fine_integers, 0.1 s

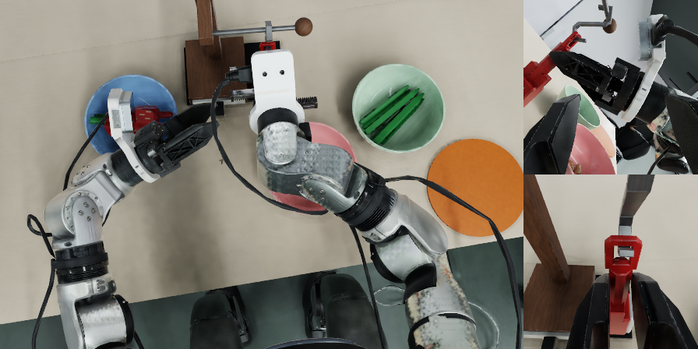R 424 -16 127, 90 -3 -43, -2 -100 1, 15. L 348 68 162, 35 -91 24, -62 -3 79, 60. Camera 146 27 816, 19 -2 -98, -12 -99 0
42442,-1598,12673,26348,-229,16673,1471,34797,6808,16159,13644,-1792,8404,5977

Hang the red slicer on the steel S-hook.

42441,-1597,12674,26348,-228,16674,0,34803,6819,16178,13632,-1791,8419,5973
